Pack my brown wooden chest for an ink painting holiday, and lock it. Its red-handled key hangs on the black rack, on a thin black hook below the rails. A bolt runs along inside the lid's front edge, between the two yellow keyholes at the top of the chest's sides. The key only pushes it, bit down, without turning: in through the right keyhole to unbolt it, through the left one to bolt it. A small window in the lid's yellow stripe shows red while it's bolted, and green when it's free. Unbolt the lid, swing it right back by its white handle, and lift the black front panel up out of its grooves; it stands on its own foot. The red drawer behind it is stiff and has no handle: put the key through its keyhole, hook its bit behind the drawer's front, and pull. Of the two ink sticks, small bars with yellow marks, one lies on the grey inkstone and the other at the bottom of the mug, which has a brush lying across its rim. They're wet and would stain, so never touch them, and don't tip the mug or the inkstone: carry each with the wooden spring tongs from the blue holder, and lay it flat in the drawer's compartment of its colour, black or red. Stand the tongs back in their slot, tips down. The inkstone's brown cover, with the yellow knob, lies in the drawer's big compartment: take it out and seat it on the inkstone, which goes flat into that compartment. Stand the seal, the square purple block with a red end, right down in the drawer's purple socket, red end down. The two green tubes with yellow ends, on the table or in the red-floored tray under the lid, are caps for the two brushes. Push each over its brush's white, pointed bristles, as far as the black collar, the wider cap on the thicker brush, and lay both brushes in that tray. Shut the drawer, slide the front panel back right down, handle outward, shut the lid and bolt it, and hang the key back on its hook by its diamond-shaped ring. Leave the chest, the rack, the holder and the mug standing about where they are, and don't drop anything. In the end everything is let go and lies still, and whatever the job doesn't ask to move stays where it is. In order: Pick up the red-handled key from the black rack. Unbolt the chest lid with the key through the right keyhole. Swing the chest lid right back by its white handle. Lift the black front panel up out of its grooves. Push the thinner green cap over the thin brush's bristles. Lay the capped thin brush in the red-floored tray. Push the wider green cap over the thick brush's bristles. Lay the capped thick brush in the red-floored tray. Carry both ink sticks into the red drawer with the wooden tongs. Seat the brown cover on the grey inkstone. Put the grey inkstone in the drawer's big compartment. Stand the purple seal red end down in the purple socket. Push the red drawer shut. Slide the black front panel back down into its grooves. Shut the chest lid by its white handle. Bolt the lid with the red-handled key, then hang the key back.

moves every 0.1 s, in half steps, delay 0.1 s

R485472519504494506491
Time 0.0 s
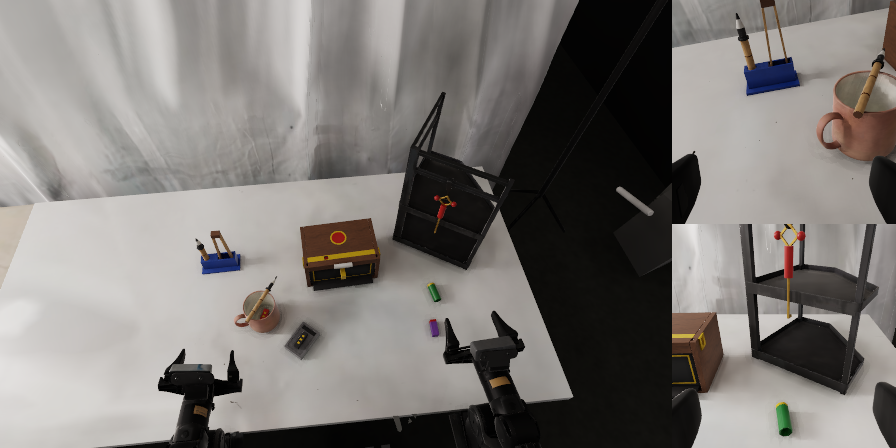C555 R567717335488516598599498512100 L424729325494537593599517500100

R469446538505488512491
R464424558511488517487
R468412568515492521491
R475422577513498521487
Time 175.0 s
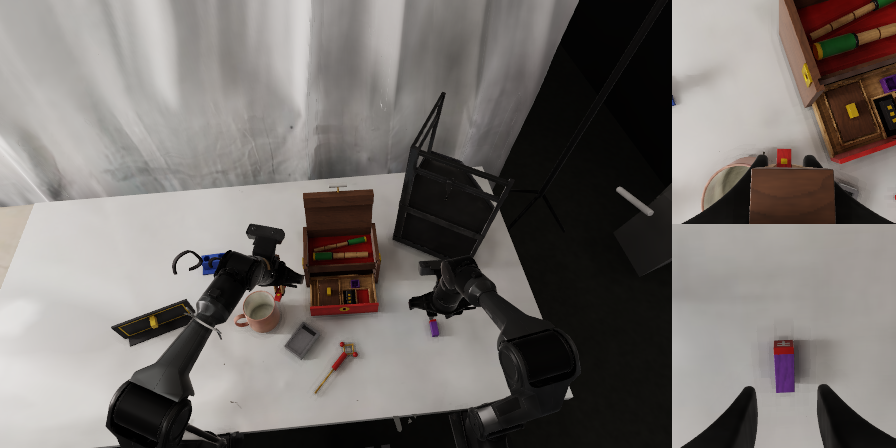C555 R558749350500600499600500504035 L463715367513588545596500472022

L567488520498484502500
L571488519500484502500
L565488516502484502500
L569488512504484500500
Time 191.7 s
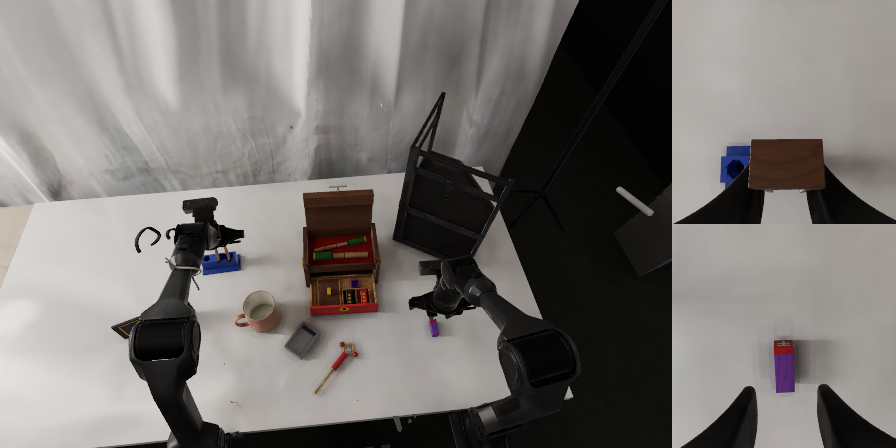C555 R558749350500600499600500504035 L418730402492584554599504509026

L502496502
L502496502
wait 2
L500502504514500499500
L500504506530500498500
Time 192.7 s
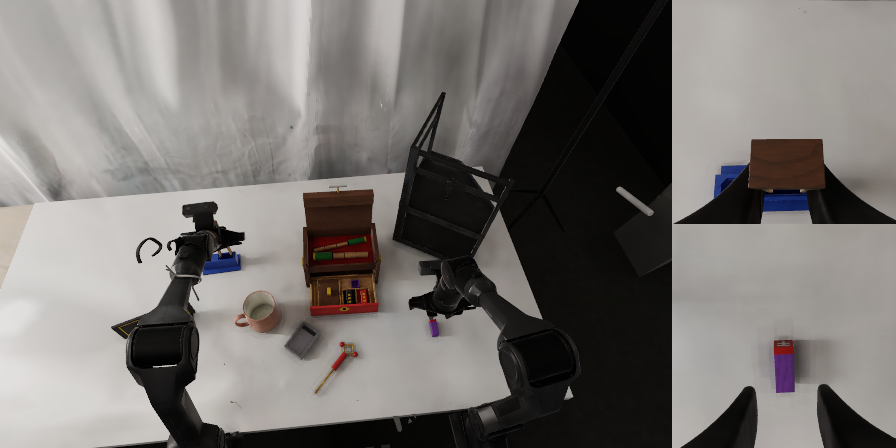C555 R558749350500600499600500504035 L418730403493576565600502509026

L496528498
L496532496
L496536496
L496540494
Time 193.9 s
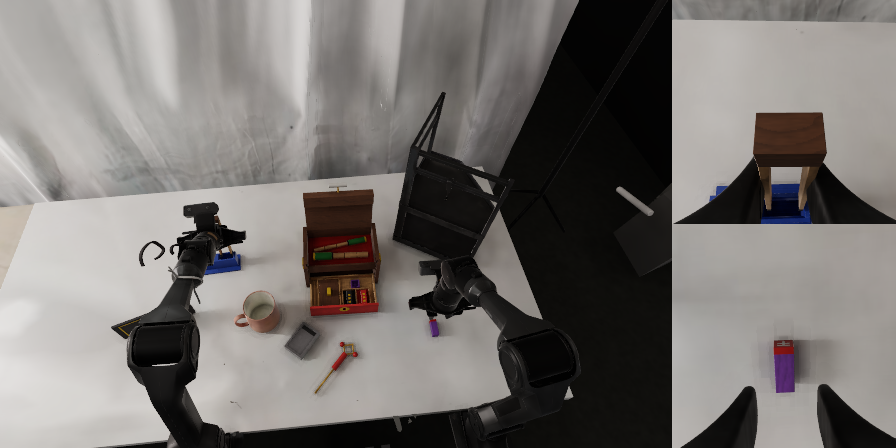C555 R558749350500600499600500504035 L419730406493570571600501509026

L495574478482498499500
L500500500500500500500
L500500500
L500508498
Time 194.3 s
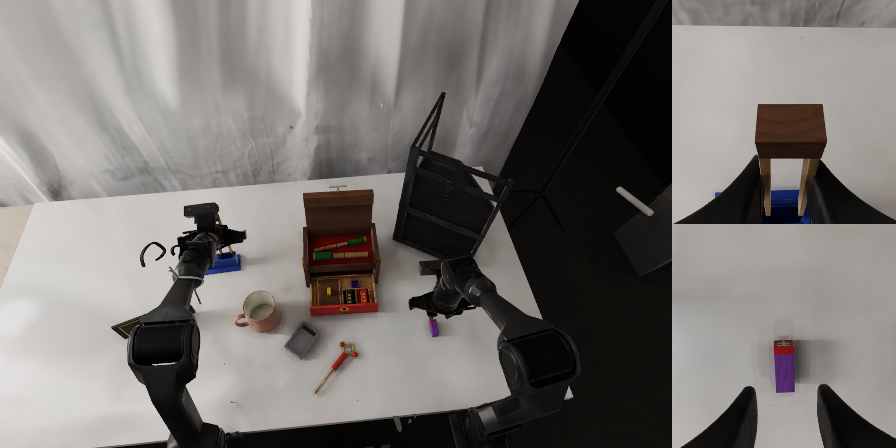C555 R558749350500600499600500504035 L419730407493569572600501509026

L500510498
L497504490492500499500
L493500482486498499500
L493498478484498499500
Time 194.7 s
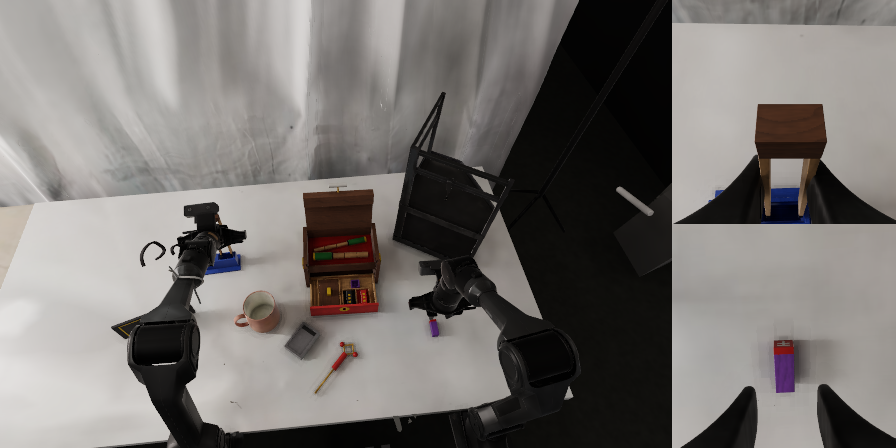C555 R558749350500600499600500504035 L419730406493571570600502508026

L493494478484496497500
L491494479486496497500
L493498486490498497500
L495502492
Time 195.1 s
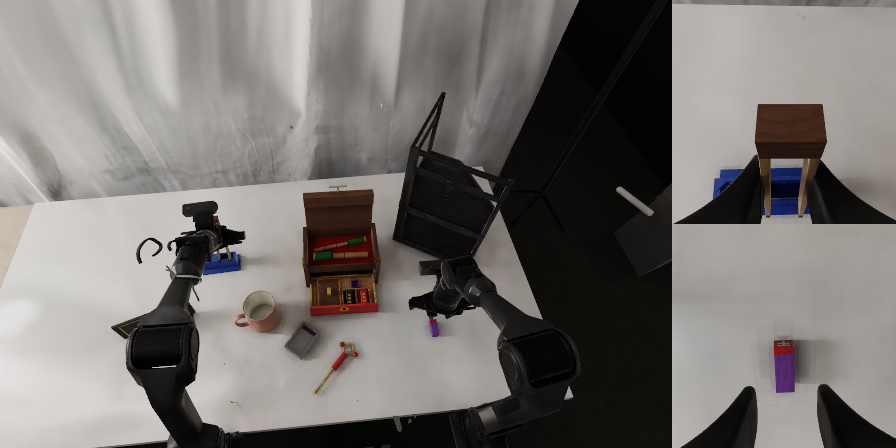C555 R558749350500600499600500504035 L418729403493576564600502509026

L494504496
L494504496
L494502498
L494502498
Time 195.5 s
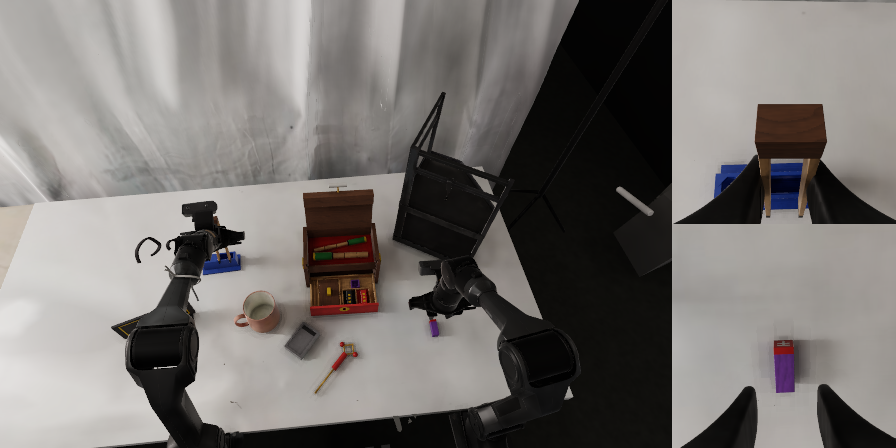C555 R558749350500600499600500504035 L418729403493577564600502509026

L496502498
hold
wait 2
L500502500514500497500
L500504500528498494500
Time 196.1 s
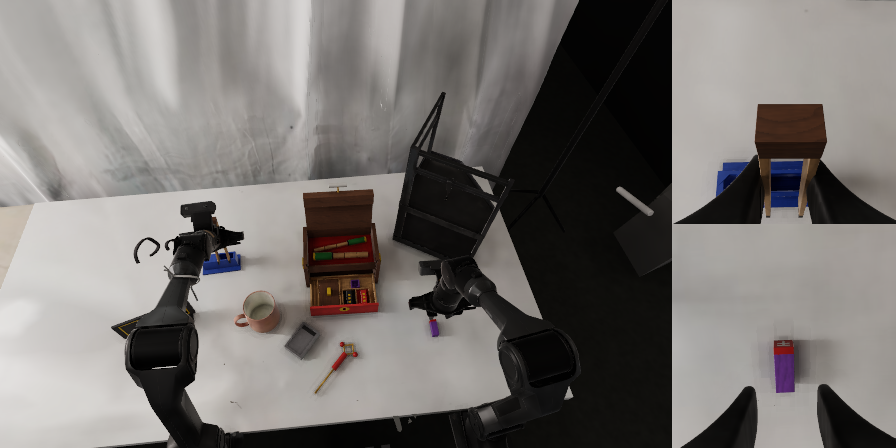C555 R558749350500600499600500504035 L418729403493576564600501509026

L500504502530498494500
L498502502526498496500
L498504502516498497500
L496508502510500501500
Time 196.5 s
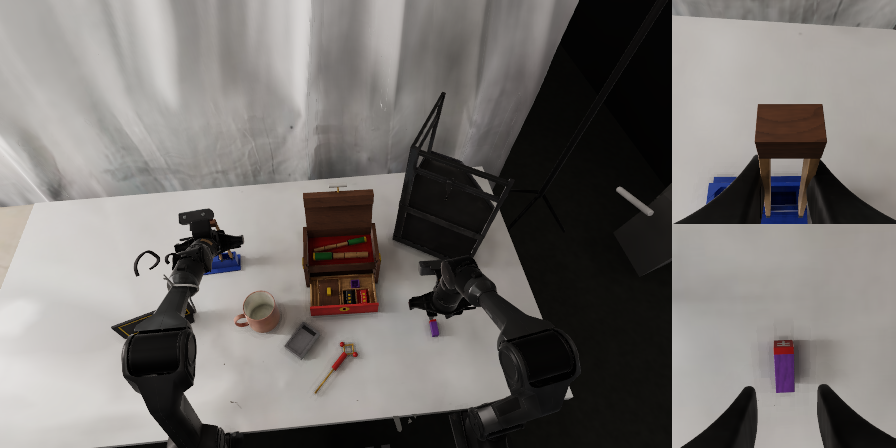C555 R558749350500600499600500504035 L418729403496567574599496510026

L498514500
L498518498500498502500
L498524498
L500528498498494502500
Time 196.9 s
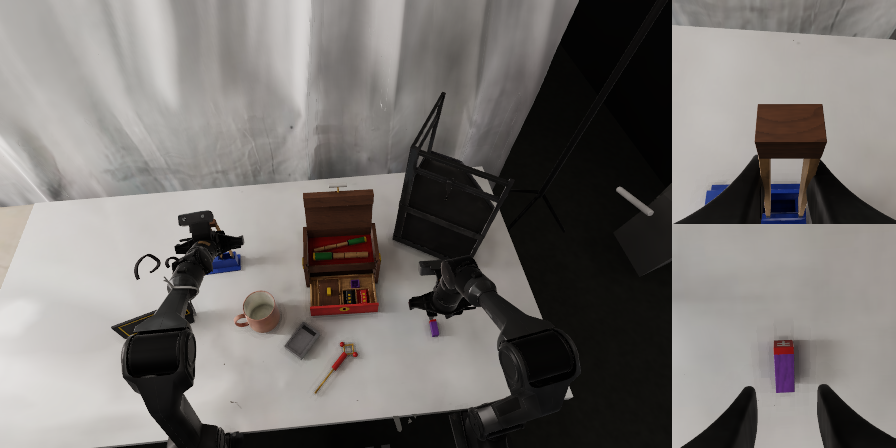C555 R558749350500600499600500504035 L418729403495565576599496510026

L500532498500496504500
L502536498
L506536498
L506542496498498502500
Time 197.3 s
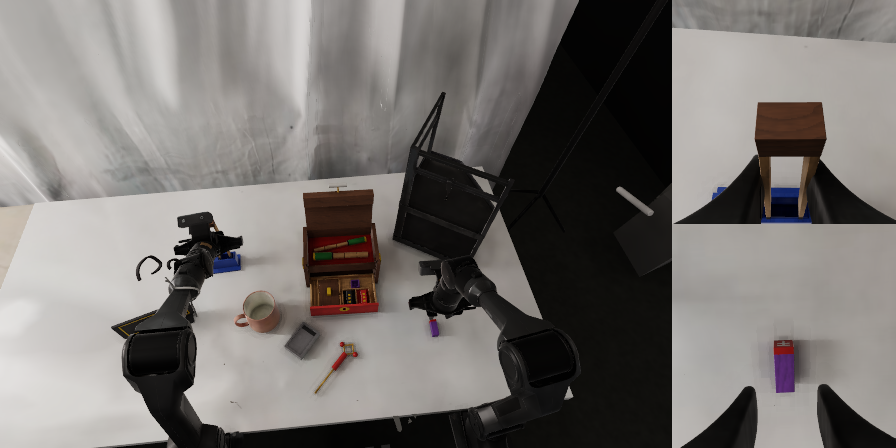C555 R558749350500600499600500504035 L417730404493563578599497512026

L504546494
L505550492494500500500
L505556490492502499500
L507560488490504497500
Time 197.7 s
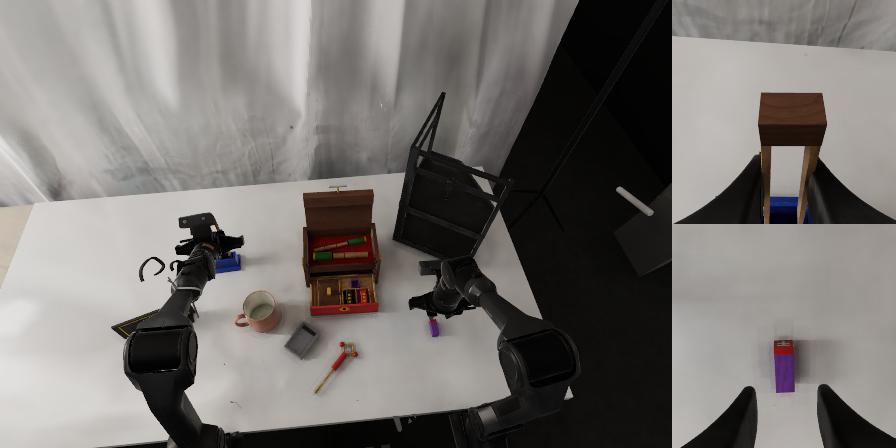C555 R558749350500600499600500504035 L417730405492560580599497512026

L507564486486506495500
L507570484482506495500
L505568482482506495500
L501566480482504495500
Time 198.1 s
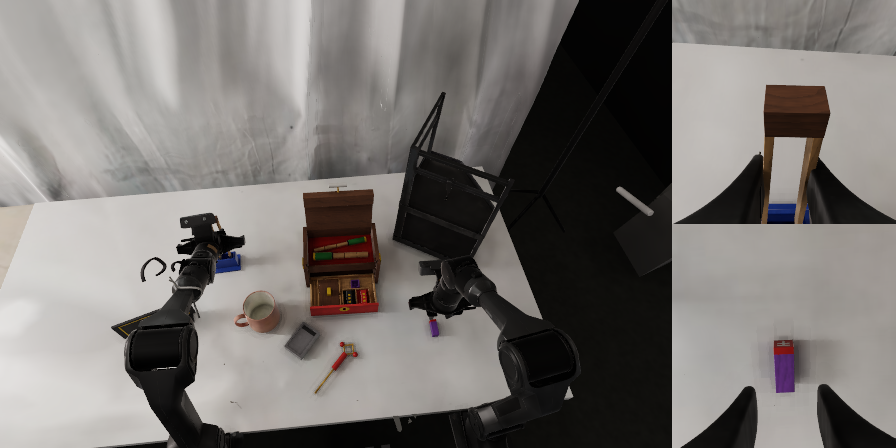C555 R558749350500600499600500504035 L418731406493558581599497510026

L500500500500500500500
hold
L500508498
L502508498
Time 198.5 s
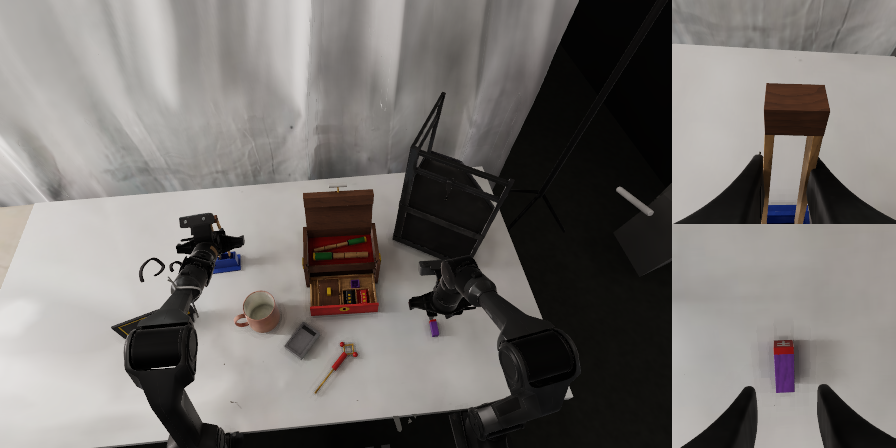C555 R558749350500600499600500504035 L417731406494558581599496510026

L504508498
L506504494
L508500493494500502500
L509496489492500501500
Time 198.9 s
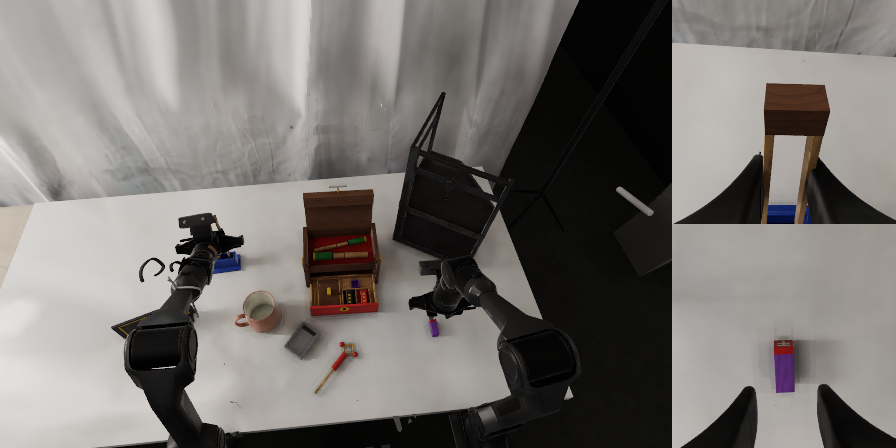C555 R558749350500600499600500504035 L417731406493559581599497511026

L507494488490498501500
L505490488490500499500
L503488490490500499500
L505486490492504497500
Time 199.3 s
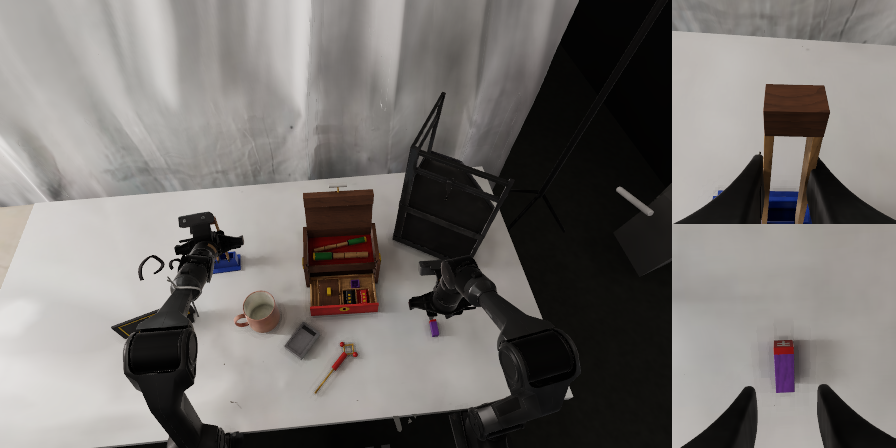C555 R558749350500600499600500504035 L417730403491563577599498513026

L507486492494508494500
L508490495496506496500
L504494498
L500496500
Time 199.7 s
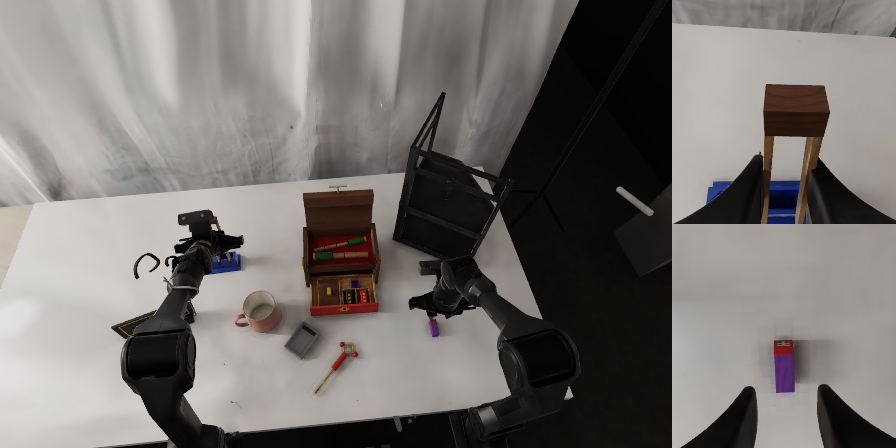C555 R558749350500600499600500504035 L418729402495566575599496510026

L500496502
L500496502
L500496502
hold
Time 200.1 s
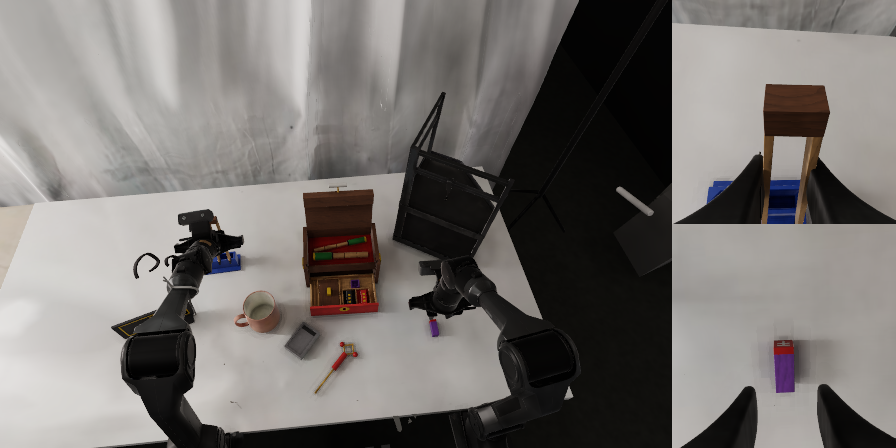C555 R558749350500600499600500504035 L418728402495566575599496509026

hold
L502496500516498503500
L502494500530494506500
L500494498540496507500
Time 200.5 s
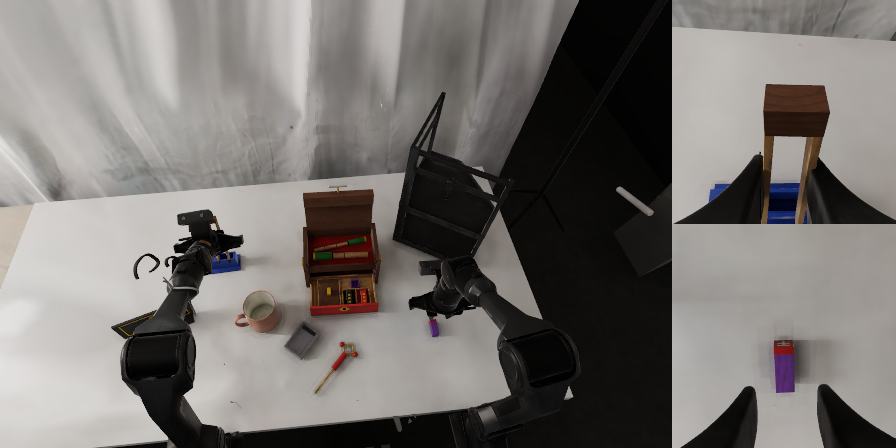C555 R558749350500600499600500504035 L418727403493561579599497511026

L502498498542498505500
L504502498532502502500
L504508500522504499500
L502514500512502499500
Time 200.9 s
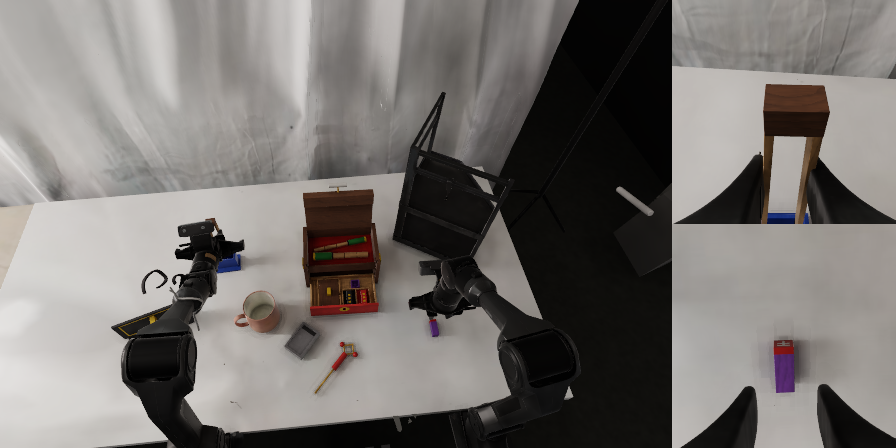C555 R558749350500600499600500504035 L418726403491544589599497511026

L502518498
L498520496
L498520496
L498520496
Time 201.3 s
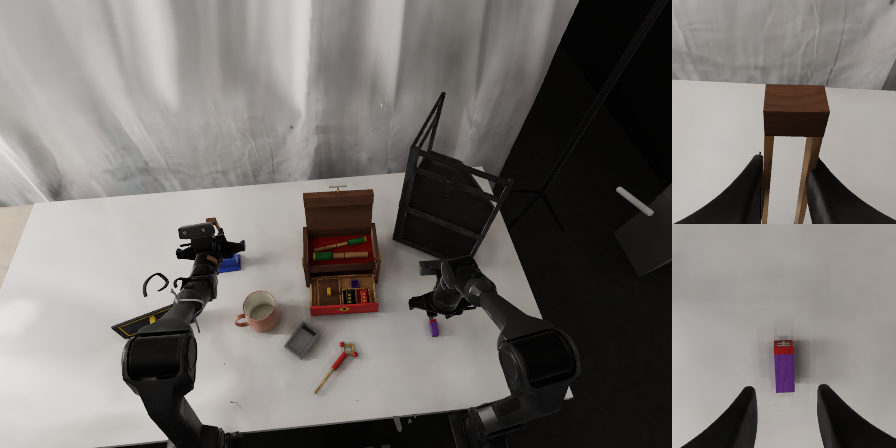C555 R558749350500600499600500504035 L418725403492542591599497510026

L498520496
L498518496
L498512498
L498504500
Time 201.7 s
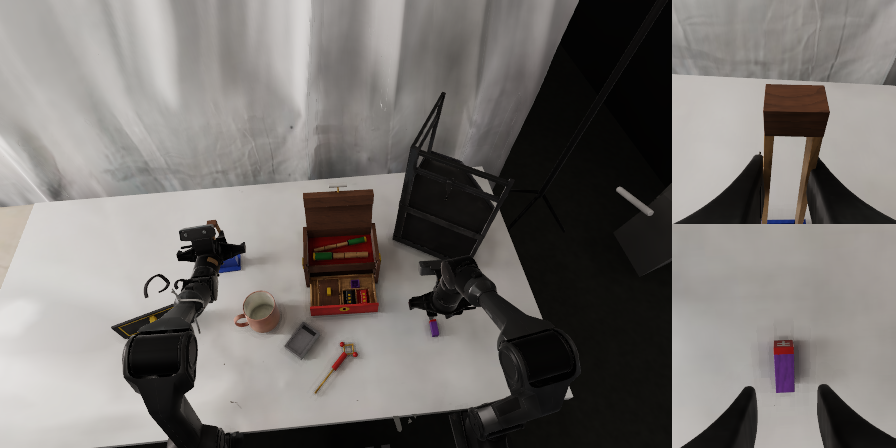C555 R558749350500600499600500504035 L418728402492543590599497510026

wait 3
L498504500
L498508500
L498512500
L498516500
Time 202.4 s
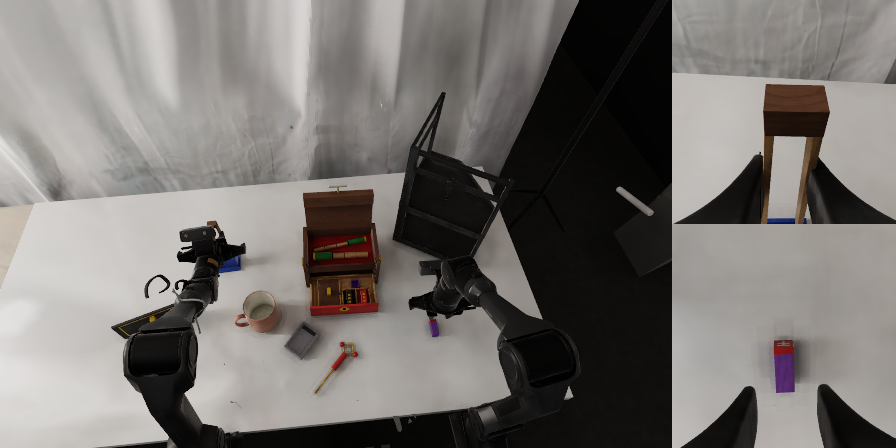C555 R558749350500600499600500504035 L418729402492543590599497510026

L500516500
L500516500
L500510500
L500506500
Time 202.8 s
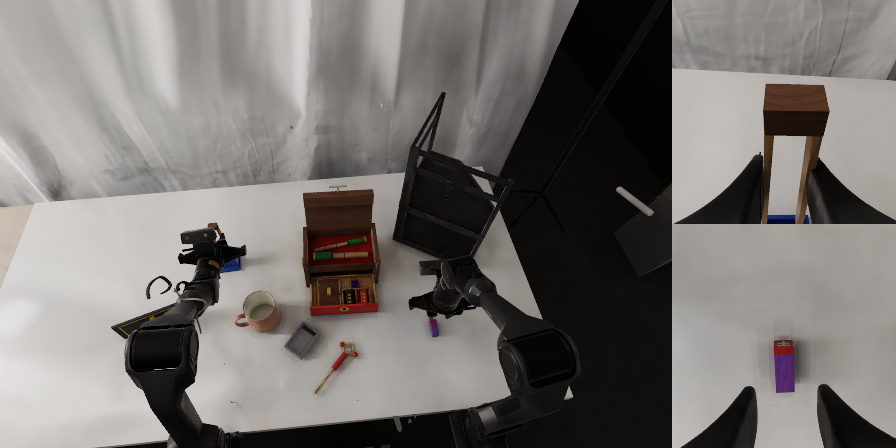C555 R558749350500600499600500504035 L418731402492543590599497510026

hold
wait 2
L502508498
L502512498
L502514498
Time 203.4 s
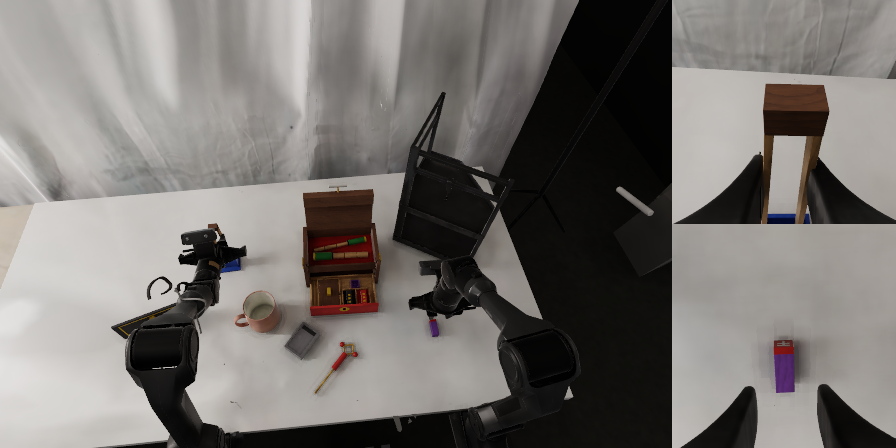C555 R558749350500600499600500504035 L418732402492543590599497510026

L502516500498502502500
L504516500
L504516500
L504516500
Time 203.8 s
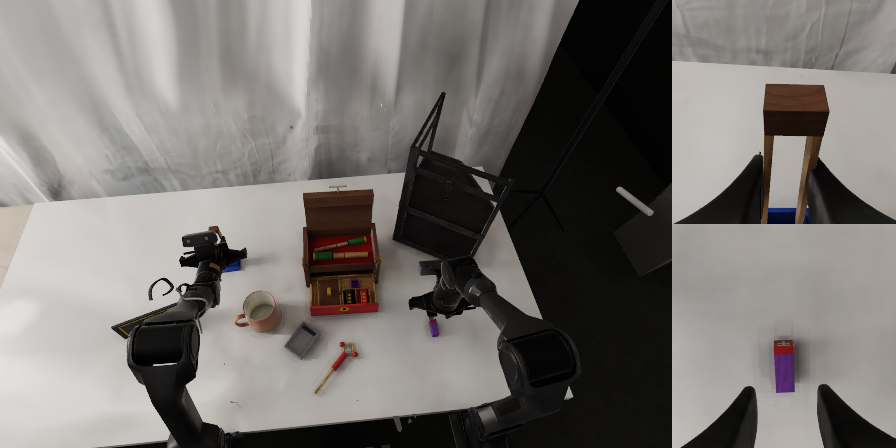C555 R558749350500600499600500504035 L418735402492543590599497511026

L504518500
L506516500
L506516500
L506516500
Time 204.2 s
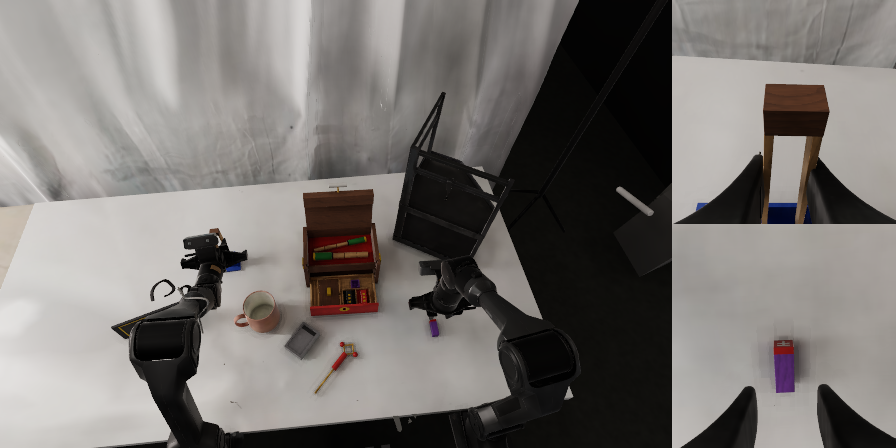C555 R558749350500600499600500504035 L418738402492543590599497511026

L506514498
L506510498
L506504500
L506502500
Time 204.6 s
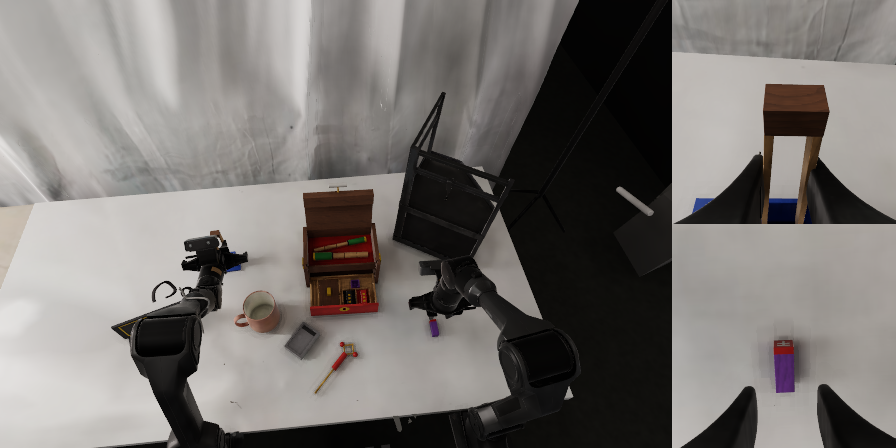C555 R558749350500600499600500504035 L418739402492543590599497511026

L506502500
L506502500
L506500500
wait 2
L502500500500500500524
L502500500500500500524
L500500500500500500512
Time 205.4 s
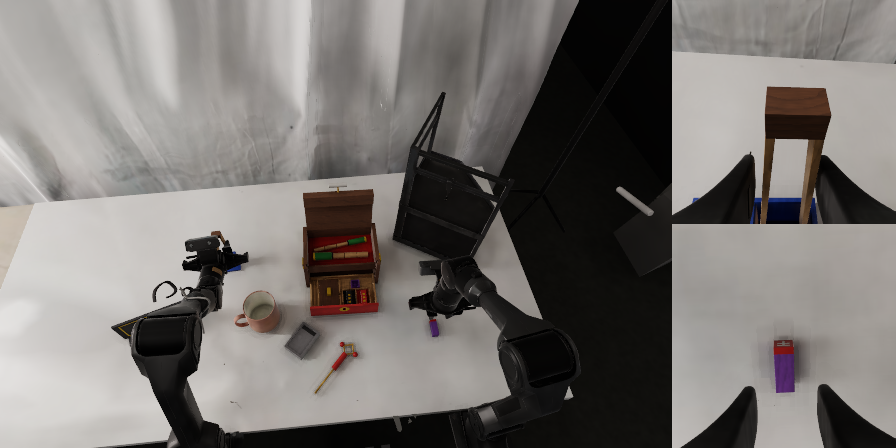C555 R558749350500600499600500504035 L418739402492543590599497510048

hold
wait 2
L502486472
L503474446
L503474452
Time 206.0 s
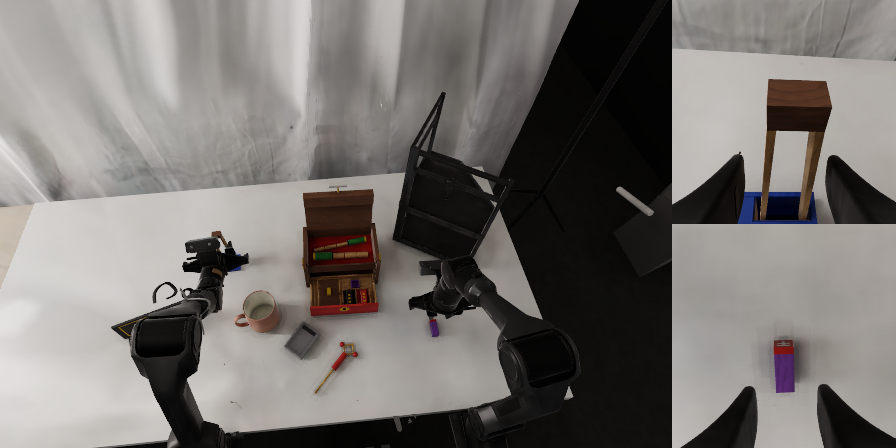C555 R558749350500600499600500504035 L418739398492545589599497510049

L509466450500500500500
L516464443500502498500
L543472449490508493500
L568486464483512489500
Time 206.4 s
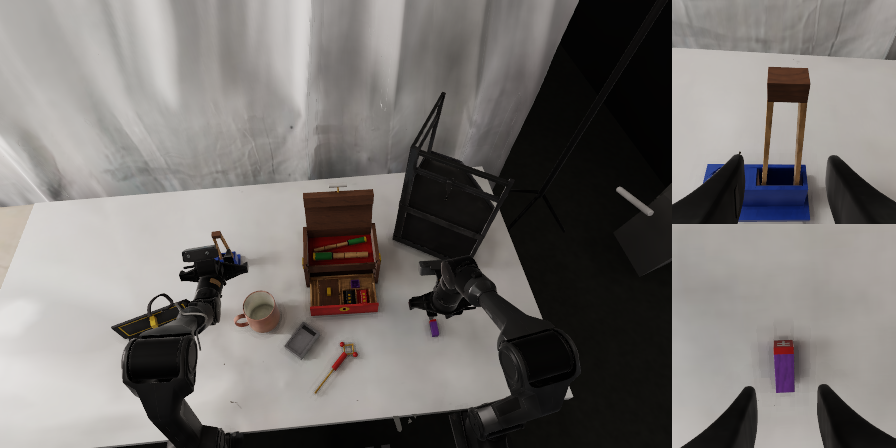C555 R558749350500600499600500504035 L421734390493545589600496509049

L586496477477516484500
L565498486483512487500
L563490486485510489500
L571484483483512489500
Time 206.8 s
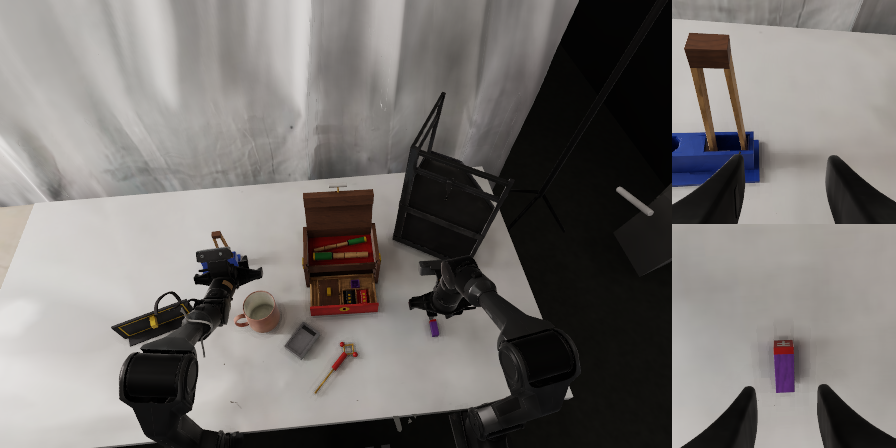C555 R558749350500600499600500504035 L433735387503555584600491502049

L582482477479512489500
L563484482483508491500
L562486474480508493494
L566484466478510493494
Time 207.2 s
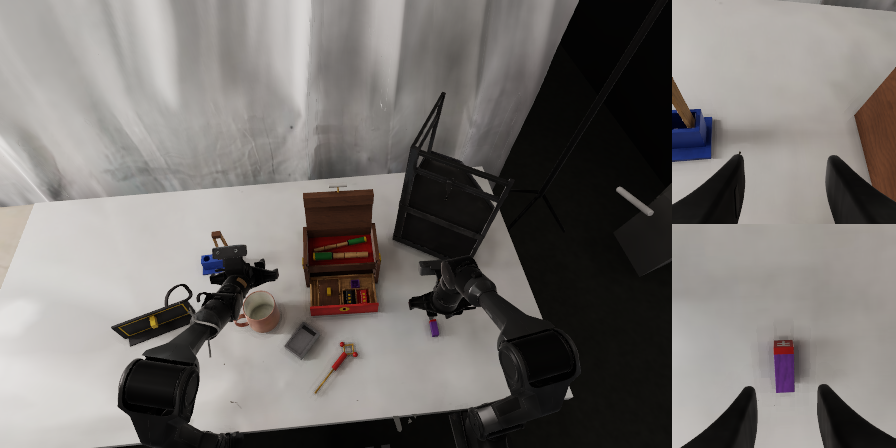C555 R558749350500600499600500504035 L445735383511564576599485498047

L575482461476510492500
L558484470482508495500
L556490470480504499500
L560496466478504503500
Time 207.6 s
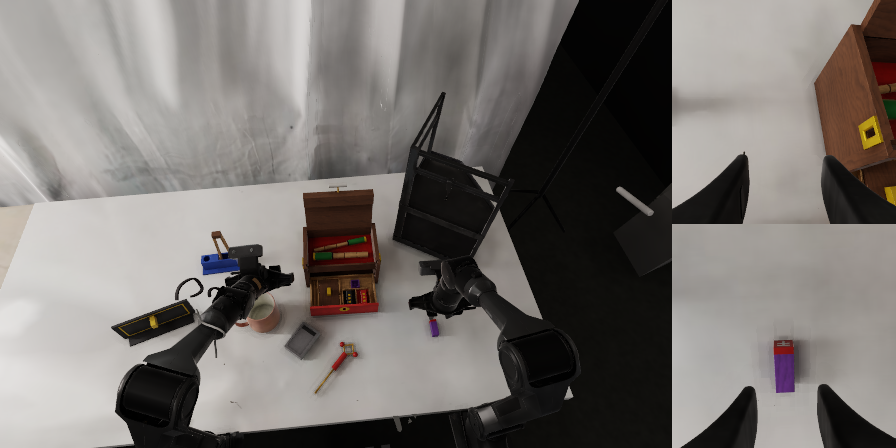C555 R558749350500600499600500504035 L456734377518572567598482494044

L571500460474504502500
L552500469480502503500
L552510475480500505493
L558524476479498509493
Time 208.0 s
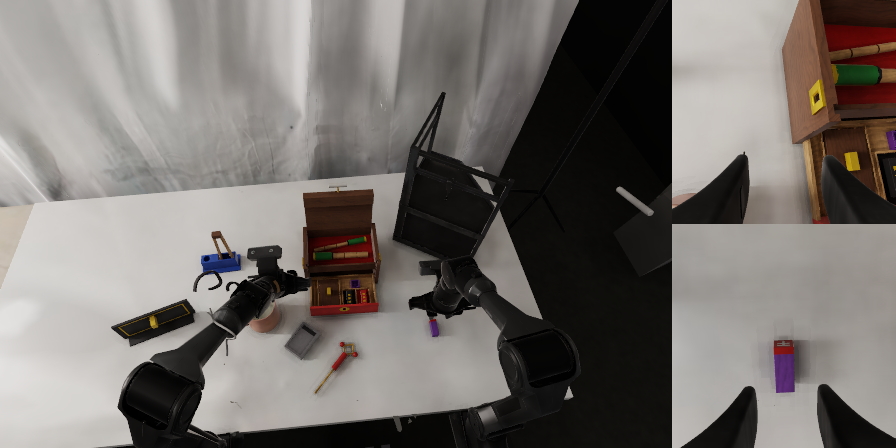C555 R558749350500600499600500504035 L467734372519580557598482493041

L562530476477496513500
L565534480481492517500
L559532488487490517500
L551530491491488517500
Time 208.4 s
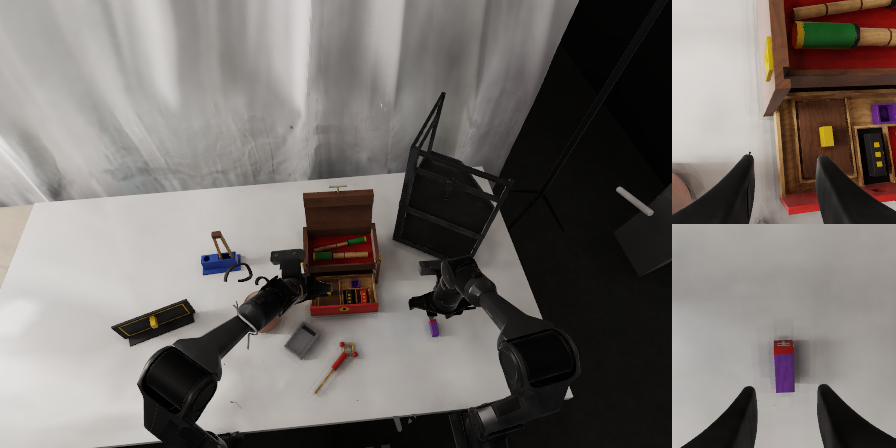C555 R558749350500600499600500504035 L479741368513587548599488496038

L528518498495490514500
L522512499499492512494
L522510499503492510494
L520508501503492510500
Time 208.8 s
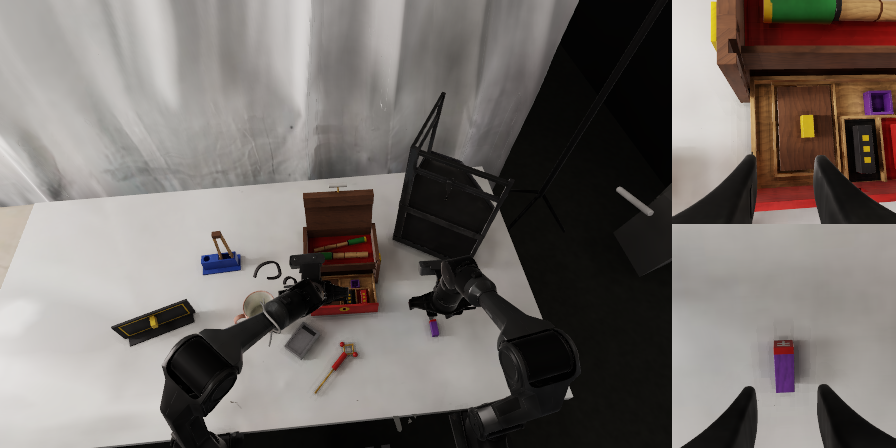C555 R558749350500600499600500504035 L485744367506588547600494499032

L518506501503492508500
L514502503503492508500
L510502503504492506500
L508502503504494506500
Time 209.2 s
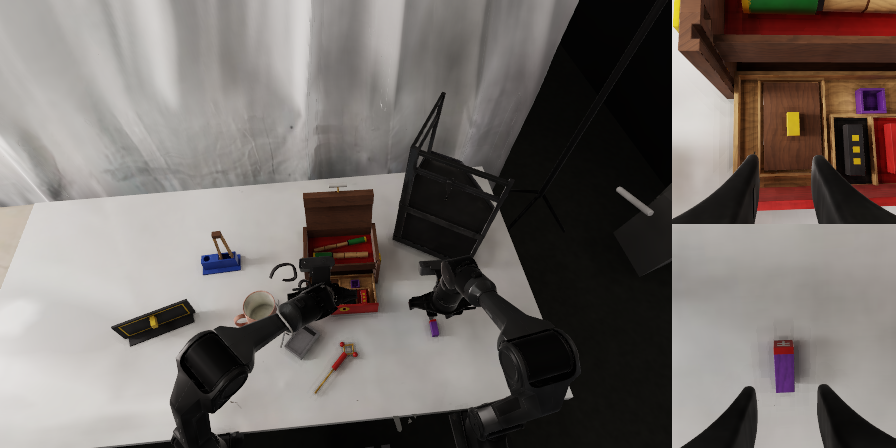C555 R558749350500600499600500504035 L489746366502588548600497501032

L508502505504494506500
L508500505503494508500
L504498504502494506500
L498496504502496504500
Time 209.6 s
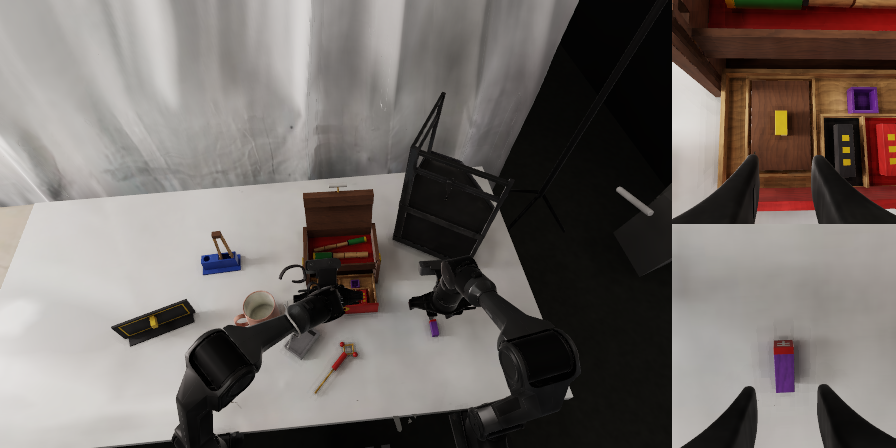C555 R558749350500600499600500504035 L491747366500587549600498502032

L494494506
L494494506
L494494506
L494494506
L494494506
L496496504
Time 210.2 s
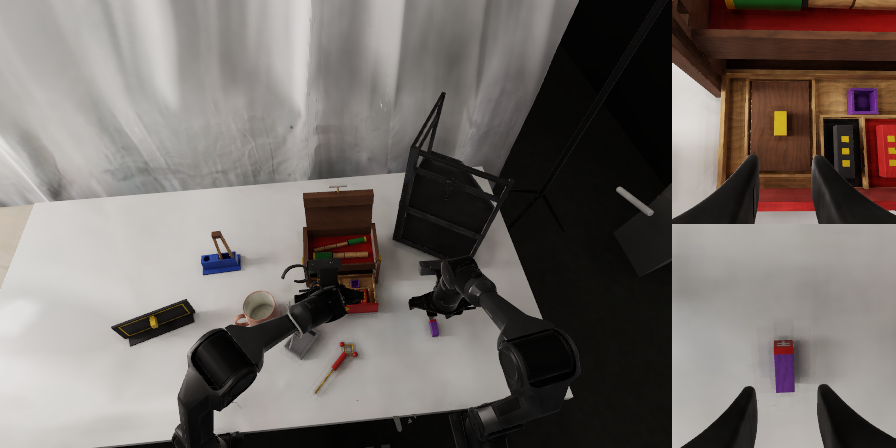C555 R558749350500600499600500504035 L491747366499587549600499503032

hold
hold
hold
hold
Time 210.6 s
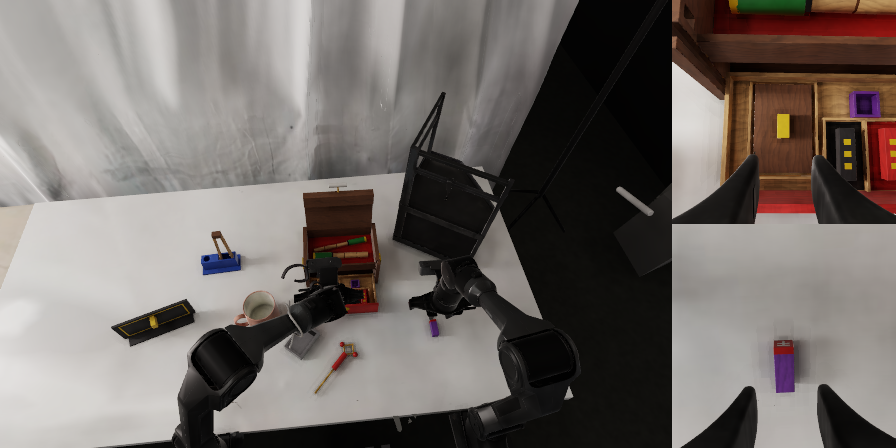C555 R558749350500600499600500504035 L491746367499587550600500503032

L499522514500498500500
L498540526
L498548530500496500500
L500534524
L503524520
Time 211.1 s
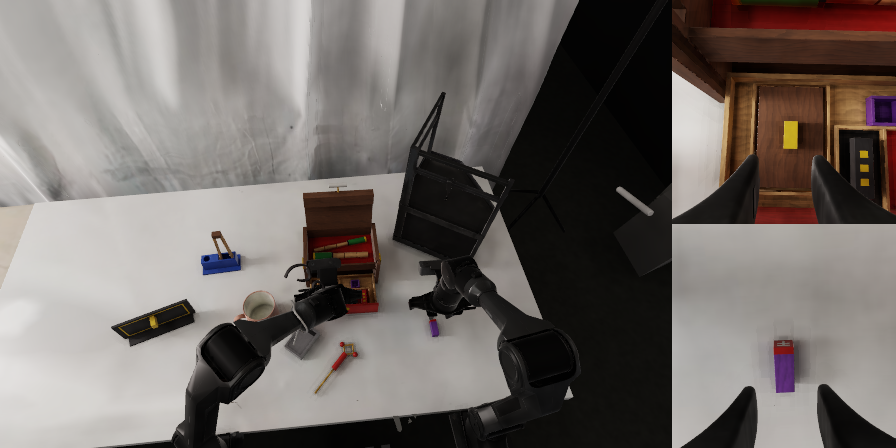C555 R558749350500600499600500504035 L489753370495587549600502506032

L505520520
L505522520
L505520518502498496500
L505516514
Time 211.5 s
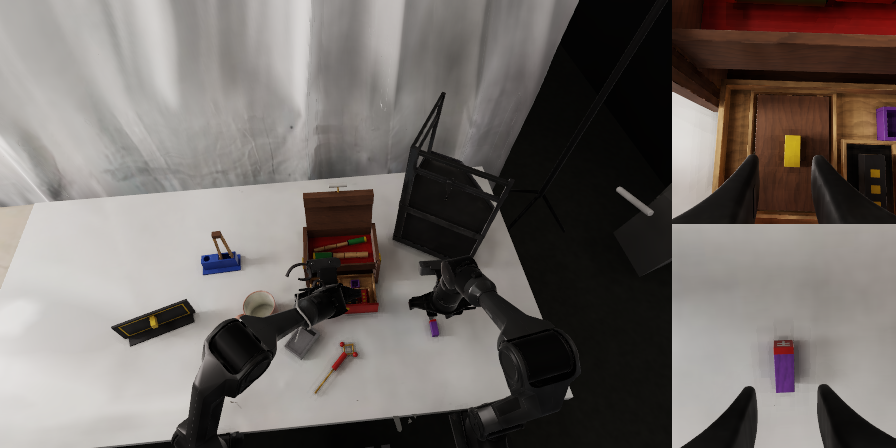C555 R558749350500600499600500504035 L489757372495587549600502506032

L505514514
L505514514
L503514514
L503510510
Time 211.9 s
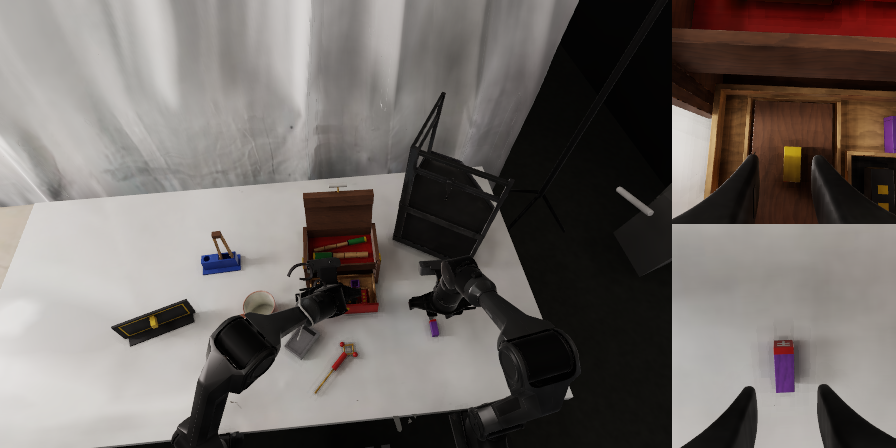C555 R558749350500600499600500504035 L489760374495587549600502507032

L503506508
L504502506
L504500504
L504498504
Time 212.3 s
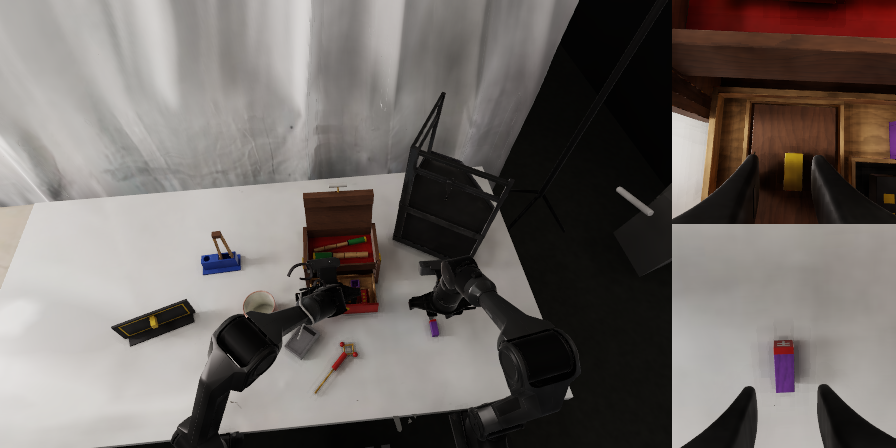C555 R558749350500600499600500504035 L489760374495587549600502507032

L504500502
L504500502
hold
L500500500500500500467
